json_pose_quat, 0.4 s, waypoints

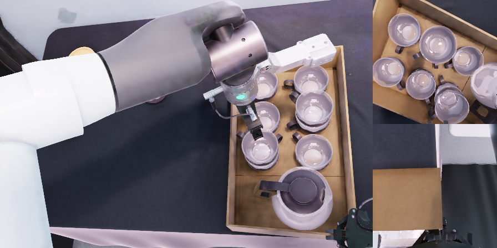R 247 -72 83, -1 71 -71, -100 -2 0, 3. L 442 91 157, -1 0 -100, -87 -49 1, 20. Camera 160 -1 875, 34 28 -90, 13 -96 -25
{"right": {"position": [0.247, -0.072, 0.083], "rotation": [0.268, -0.658, 0.649, 0.274], "gripper": 0.003}, "left": {"position": [0.442, 0.091, 0.157], "rotation": [0.003, 0.864, -0.504, -0.001], "gripper": 0.020}}

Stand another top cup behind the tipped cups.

{"right": {"rotation": [0.268, -0.657, 0.649, 0.274], "gripper": 0.000}, "left": {"position": [0.441, 0.092, 0.094], "rotation": [0.002, 0.864, -0.504, -0.003]}}
